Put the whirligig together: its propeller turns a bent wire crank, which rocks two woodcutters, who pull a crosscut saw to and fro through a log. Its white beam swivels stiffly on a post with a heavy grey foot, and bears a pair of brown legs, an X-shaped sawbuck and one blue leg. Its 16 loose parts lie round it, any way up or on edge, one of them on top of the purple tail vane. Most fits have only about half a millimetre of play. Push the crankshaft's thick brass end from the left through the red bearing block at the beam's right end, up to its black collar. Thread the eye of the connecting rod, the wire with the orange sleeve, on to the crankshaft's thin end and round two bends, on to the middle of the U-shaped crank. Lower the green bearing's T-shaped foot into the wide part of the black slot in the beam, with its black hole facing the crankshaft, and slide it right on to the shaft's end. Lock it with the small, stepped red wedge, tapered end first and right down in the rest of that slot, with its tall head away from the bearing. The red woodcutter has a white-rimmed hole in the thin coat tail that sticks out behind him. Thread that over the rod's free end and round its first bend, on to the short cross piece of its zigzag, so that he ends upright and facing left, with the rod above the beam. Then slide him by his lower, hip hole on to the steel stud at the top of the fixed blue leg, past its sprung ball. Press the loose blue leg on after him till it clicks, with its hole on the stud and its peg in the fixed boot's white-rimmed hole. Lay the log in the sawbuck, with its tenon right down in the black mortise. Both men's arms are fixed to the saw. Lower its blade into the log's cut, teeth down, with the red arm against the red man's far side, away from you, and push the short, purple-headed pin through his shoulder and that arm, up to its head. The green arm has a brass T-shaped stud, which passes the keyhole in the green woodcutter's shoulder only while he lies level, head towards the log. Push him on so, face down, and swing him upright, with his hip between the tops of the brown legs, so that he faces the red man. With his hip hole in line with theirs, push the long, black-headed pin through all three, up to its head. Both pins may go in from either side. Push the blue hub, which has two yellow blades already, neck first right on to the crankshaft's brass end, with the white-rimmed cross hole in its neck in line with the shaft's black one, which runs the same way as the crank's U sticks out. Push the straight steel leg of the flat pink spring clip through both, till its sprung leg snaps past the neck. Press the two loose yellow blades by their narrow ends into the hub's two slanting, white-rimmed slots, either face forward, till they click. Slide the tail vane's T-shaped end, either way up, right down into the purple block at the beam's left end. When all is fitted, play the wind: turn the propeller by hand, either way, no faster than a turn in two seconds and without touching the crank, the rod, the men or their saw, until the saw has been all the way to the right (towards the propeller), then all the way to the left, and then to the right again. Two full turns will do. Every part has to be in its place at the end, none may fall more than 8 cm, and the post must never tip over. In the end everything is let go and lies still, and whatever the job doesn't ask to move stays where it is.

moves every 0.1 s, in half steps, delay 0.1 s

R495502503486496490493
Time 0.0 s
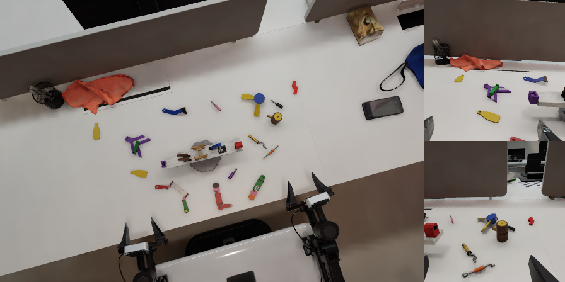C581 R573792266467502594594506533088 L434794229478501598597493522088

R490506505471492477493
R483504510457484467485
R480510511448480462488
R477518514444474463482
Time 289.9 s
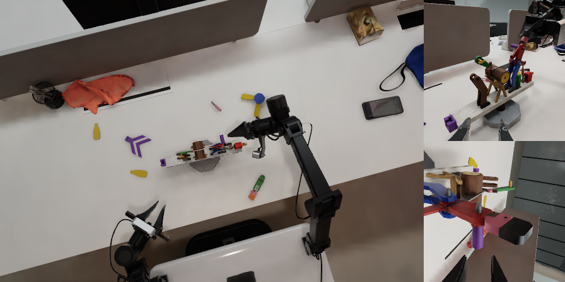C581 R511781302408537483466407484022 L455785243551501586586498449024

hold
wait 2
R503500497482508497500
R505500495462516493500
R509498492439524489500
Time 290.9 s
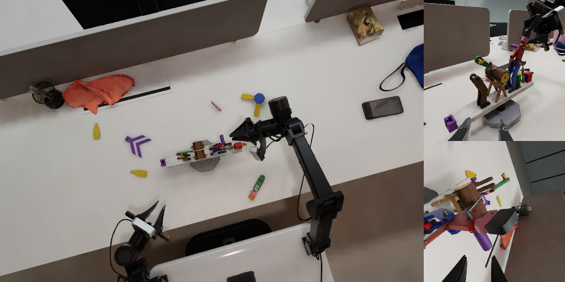C581 R514782299409537483459420543022 L455785243551501586586498449024

R515496485417534485500
R512492487417534485500
R514494487417532485500
R513496485415532484500
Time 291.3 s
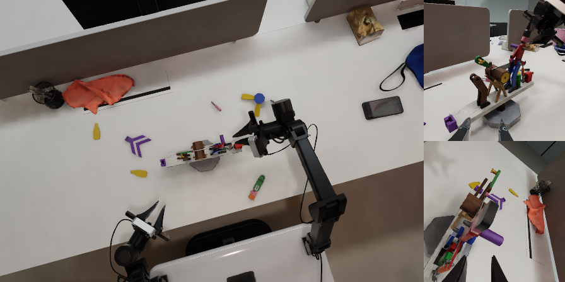C581 R516781297409537484467456584022 L455785243551501586586498449024

R513496483415534484500
R513494483417534485500
R515492485419534485500
R515494485417534485505
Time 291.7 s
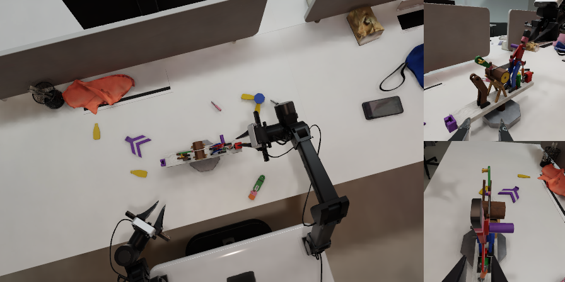C581 R519781295409538484485506599022 L455785243551501586586498449024

R513496485417534485505
R511496482417532485500
R513496483417532485500
R513496483416534487500
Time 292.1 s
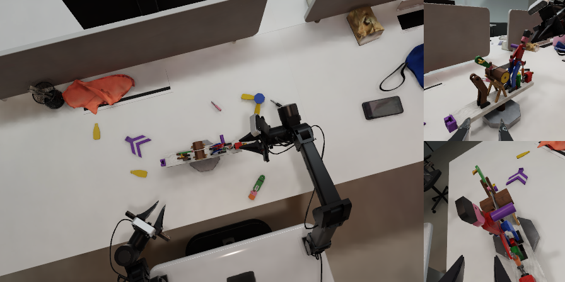C581 R521781292409538483507554584026 L455785243551501586586498449024

R513494483416534487500
R510492486419534485500
R511494484419532485500
R513498483419534485500
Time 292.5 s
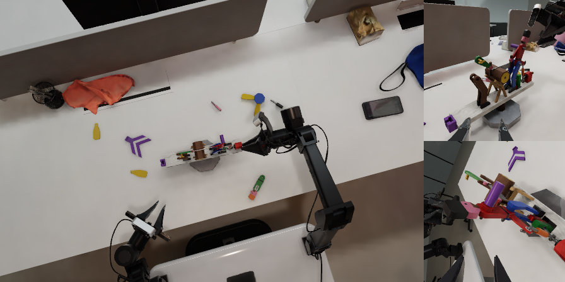C581 R523780290409538483528586542026 L455785243551501586586498449024

R513498483417534485500
R512494487419534485500
R511496484419532485500
R511496482419532485500
